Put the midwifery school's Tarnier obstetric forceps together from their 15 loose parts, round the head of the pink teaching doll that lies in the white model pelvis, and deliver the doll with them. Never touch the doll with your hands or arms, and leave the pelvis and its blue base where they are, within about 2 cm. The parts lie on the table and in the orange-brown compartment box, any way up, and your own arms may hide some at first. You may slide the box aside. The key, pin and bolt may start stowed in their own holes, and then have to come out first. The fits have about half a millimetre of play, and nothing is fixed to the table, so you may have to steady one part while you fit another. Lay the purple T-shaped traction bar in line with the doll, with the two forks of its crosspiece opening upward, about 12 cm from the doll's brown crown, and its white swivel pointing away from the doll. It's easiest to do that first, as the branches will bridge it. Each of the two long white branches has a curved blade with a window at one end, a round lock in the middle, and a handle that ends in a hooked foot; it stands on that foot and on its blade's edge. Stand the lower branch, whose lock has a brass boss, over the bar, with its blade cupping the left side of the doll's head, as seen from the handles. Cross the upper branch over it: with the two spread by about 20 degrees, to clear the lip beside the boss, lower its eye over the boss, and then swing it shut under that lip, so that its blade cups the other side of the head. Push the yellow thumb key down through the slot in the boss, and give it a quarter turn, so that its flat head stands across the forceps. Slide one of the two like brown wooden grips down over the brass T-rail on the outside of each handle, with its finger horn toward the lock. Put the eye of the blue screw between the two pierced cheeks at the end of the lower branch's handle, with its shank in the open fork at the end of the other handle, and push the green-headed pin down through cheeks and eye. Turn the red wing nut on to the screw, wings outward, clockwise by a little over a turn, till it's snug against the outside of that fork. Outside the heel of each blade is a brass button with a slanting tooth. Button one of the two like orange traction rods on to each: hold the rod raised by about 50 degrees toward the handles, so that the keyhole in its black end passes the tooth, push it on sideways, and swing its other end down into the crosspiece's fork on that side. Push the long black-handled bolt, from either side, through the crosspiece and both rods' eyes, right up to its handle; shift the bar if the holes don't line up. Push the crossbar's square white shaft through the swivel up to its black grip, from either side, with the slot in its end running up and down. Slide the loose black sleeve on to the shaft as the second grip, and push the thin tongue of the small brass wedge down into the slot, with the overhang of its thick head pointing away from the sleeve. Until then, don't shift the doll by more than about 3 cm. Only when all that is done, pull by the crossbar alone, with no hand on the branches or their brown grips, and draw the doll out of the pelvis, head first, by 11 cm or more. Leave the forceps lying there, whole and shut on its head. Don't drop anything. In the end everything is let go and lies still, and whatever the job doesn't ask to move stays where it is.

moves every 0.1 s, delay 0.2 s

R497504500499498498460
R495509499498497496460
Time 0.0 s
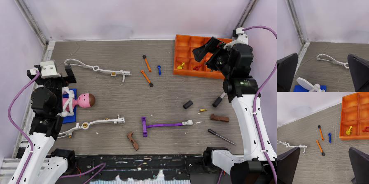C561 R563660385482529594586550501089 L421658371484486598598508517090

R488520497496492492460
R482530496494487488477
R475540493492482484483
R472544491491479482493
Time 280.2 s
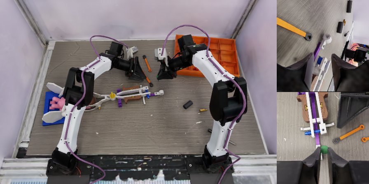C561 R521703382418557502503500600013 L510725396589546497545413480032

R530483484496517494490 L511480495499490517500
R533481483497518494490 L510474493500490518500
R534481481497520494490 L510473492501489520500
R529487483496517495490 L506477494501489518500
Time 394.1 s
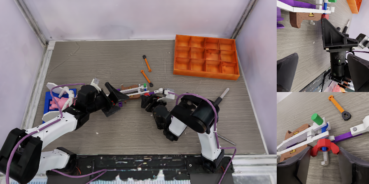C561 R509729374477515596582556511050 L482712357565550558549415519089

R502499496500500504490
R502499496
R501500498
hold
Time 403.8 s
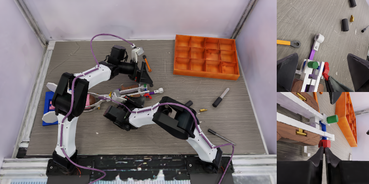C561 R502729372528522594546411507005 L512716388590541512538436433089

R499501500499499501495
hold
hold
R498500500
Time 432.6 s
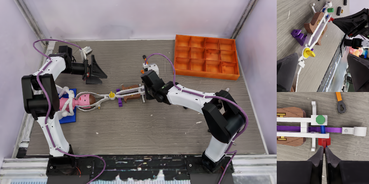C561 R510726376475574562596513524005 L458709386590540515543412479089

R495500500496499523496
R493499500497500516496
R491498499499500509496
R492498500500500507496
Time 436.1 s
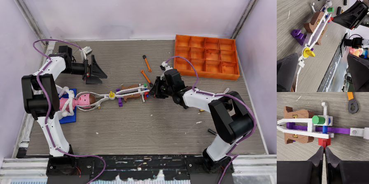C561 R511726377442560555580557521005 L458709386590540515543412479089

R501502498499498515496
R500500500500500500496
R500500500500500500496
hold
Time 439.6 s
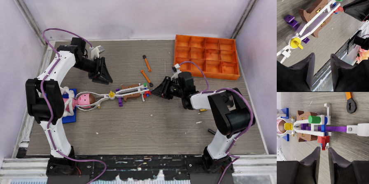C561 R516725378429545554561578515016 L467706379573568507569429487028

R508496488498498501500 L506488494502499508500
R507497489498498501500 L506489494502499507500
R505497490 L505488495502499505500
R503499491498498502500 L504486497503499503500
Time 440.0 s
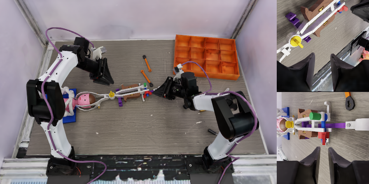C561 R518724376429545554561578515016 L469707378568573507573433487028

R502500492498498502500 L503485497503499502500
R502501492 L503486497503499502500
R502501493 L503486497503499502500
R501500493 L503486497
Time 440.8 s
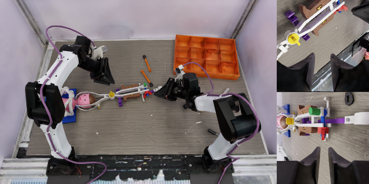C561 R519724374428545552560578515016 L469704377566575510575436486028

hold
L500500502
hold
hold
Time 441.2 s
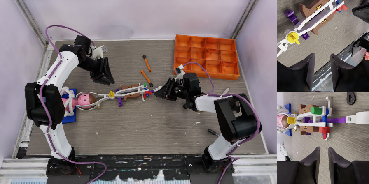C561 R519723374427545552559579515016 L469703377565575510576436487028

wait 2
R497496514501500493500 L504507496500499506500
R495491528502500487500 L507513492500498512500
R494488533503500485500 L508514491500498514500
R490490538504499481500 L507517489502496517500
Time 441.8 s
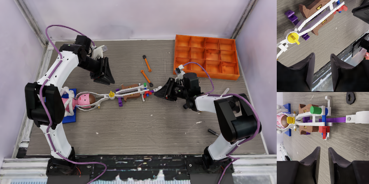C561 R519722376429547552562577515016 L471704377562578510578439487028

R487501532501497477500 L503520490504494519500
R487509524498497478500 L499519492504493517500
R488510524499496475500 L500519493507492518500
R491512523500496473500 L499520495509490520500
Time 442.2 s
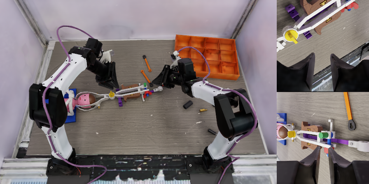C561 R515715389435553554572566521016 L475709372549587510587453486028

R491514524501494470500 L499521494512488522500
R492517522501492468500 L500518495514488522500
R497524516501491467500 L498515499517486521500
R500528513500490467500 L495512502520485520500
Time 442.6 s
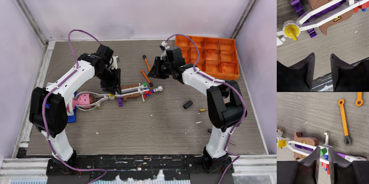C561 R510716398445565553583549527016 L477714367531593518595471487028

R503532509500490467500 L494509503522484518500
R504532508500489467500 L493506503524484517500
R505531507501488467500 L493502505526483514500
R505530506501487468500 L493499506527483513500
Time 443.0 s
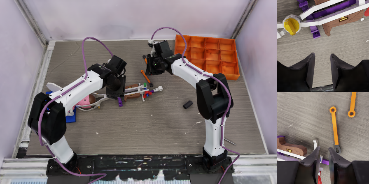C561 R508722403459577549590525536016 L478718363512593535599490492028

R505522503500490475500 L493498507528483511500
R506514500500493483500 L493497508529483509500
R505507498500496489500 L493500507530483507500
R503502499501498493500 L493501506531483505500
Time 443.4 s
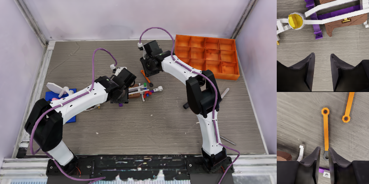C561 R508729405471584546589507545016 L479718362499585552600502499028

R500500500501499495500 L493510505532484502500
R499500500501499496500 L493516505533485500500
R498500500501499497500 L493512508527487499500
R497502500 L494510511522489498500
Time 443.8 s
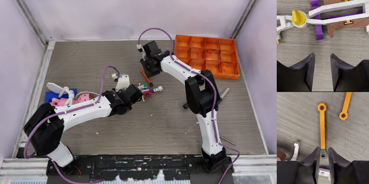C561 R510730405475586545589501546016 L479723359488569571599507509028

R498503499 L496508513518490497500
R500503500 L493516509514492499500
L491521504510494501500
L492518503508495501500
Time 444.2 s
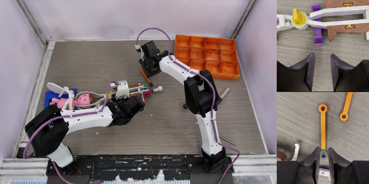C561 R509730405476586545588499547016 L480726360486558580599502516028

L492514504508495501500
L492512504508495501500
L491514502507495502500
L490515501506495502500
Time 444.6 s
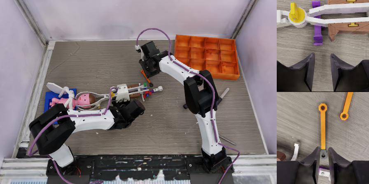C561 R509730404476586545588499547016 L480730360486555582599500517028

L490513501506495503500
L489510501505496503500
L489508501505496503500
L488506501504496503500
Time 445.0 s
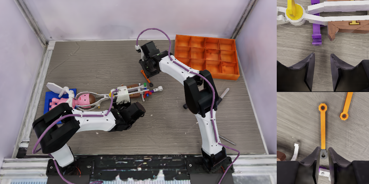C561 R509730404476586545588499547016 L480732360485554583598499518028

L488506501504496503500
L488506501504496504500
L487506501504496504500
L489506500503497504500
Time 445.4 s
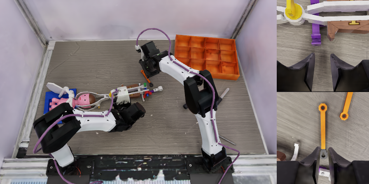C561 R509730404476586545588499547016 L480732360485553584598498518028

L493503500502498502500
L497500501
hold
hold
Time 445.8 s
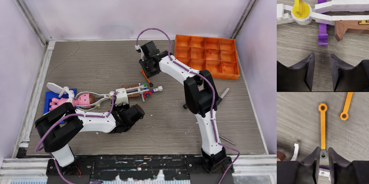C561 R509730404476586545588499547016 L477734360481550584598501521028

hold
hold
R496506504500500500511 L499503505
R494512507500500500511 L499506509
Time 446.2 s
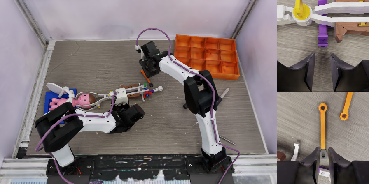C561 R509730404476586545588499547016 L477734361481550585598501521028

R493515508500500500508 L499507510
R495519506 L498508510
R496517505 L497507509
R496512506 L499505508
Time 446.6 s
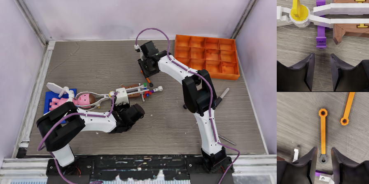C561 R508734406476586545588499547027 L477735362481549585598500522028

R495509507 L499506507
R496507505 L499506506
R496508505 L499507507497501501500
R497509504 L499508508497501501500
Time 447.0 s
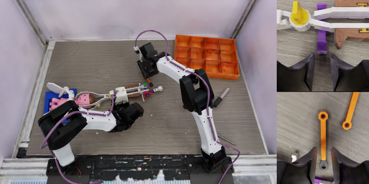C561 R507736408476586545588499547027 L477735364481548586598500522028

R497509505 L499508508497502500500
R498508503 L501505507497502499500
R498506502 L503502505498502499500
R499504501 L503503503497502499500
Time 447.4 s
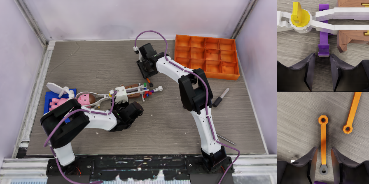C561 R507738409476586545588499547027 L476737366479548585597501523028

R499503501 L503503502497502499500
R499503501 L502503502497502499500
R499503501 L502502502
R499503501 L502501502
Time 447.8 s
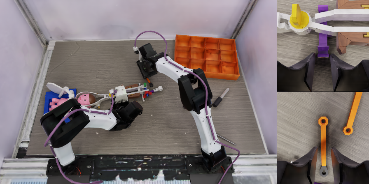C561 R507738409476586545588499547027 L476737366480549585598501522028

R499503500 L502500501
L502499501
L502498502
L502498501
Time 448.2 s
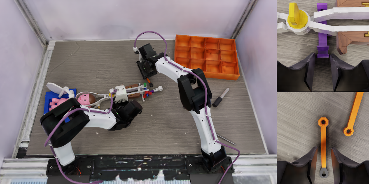C561 R507739409476586545588499547027 L476738366481550584598501521028

L502499501
L502498501
L501499501
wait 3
R500500499500500500473 L500500500501500500472
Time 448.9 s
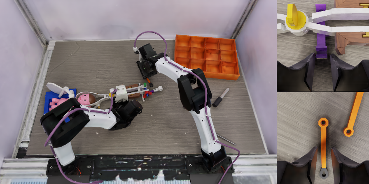C561 R506739409476586545588499547027 L477738366482550584598501521028

R500500499500500500473 L500500500501500500472
R500500499500500500484 L500499500501500500482
R500500499500500500492 L499499500501500500482
R500500499500500500492 L499499500500500500482
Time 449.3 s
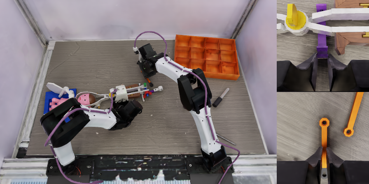C561 R506739409476586545588499547008 L477738366482550584598501521018

R500500499500500500492
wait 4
L497500501
L495500502
L493500502500501500490
L492500502
L494500500
L495500499
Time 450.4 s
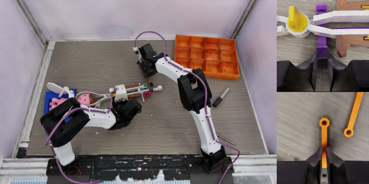C561 R506739409476586546588499547008 L476738367482550585598501521018

L497500498
L497500498
L497500497
L497500497
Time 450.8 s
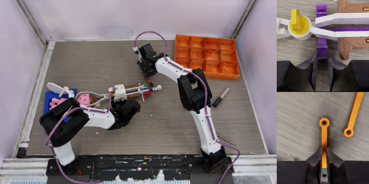C561 R506739409476586546588499547008 L475738368482549585598501520018

L498500497
hold
hold
hold
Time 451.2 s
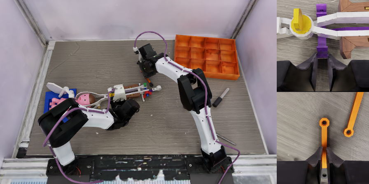C561 R506739409476586546588499547008 L474738367482550585598501520018

hold
hold
hold
hold
L499500500500500501514
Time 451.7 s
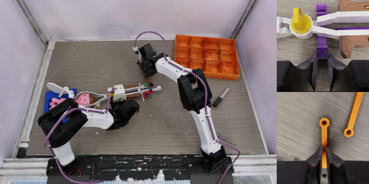C561 R506739409476586546588499547008 L474738367483550585598501520018

L499500500500500501510
L499500500500500501509
hold
hold
hold
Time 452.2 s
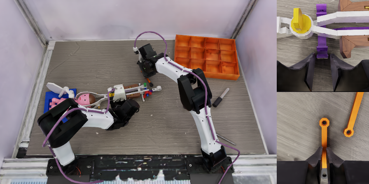C561 R506739409476586546588499547008 L474738367483551584598501520028

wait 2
L501498498
L501497496
L504492486
L507486478
L509472481497501499500
L508462489493502499500
L506463499492501500500
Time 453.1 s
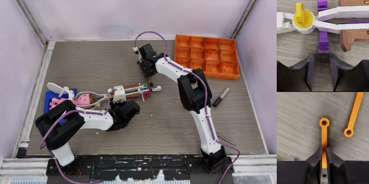C561 R506739409476586546588499547008 L476735362484552584598502517028

L504465509486504499500
L498473514479507500500
L495483514474510499500
L498488511472514497500
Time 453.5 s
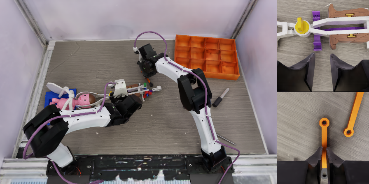C561 R506739409476586546588499547008 L477722365486559580599500517028

L503497503472517495500
L506503499472519493500
L509507499473519491500
L510510499473519489500
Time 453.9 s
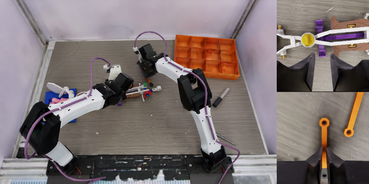C561 R506739409476586546588499547008 L474716371495575566600498510028

L511509499474518486500
L511504499476518483500
R500497500 L511498500479518480500
R500495500 L512494501481518478500
